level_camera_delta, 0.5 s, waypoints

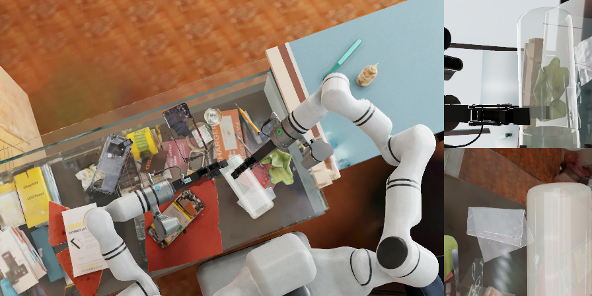R 55 1175 180, -58 70 -42, -57 -72 -40, 62. L -6 1184 186, 86 29 42, -24 96 -17, 62. Camera 1252, 0 98 20, 100 0 0

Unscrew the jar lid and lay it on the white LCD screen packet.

R501501500500500500476 L514514509500500499500
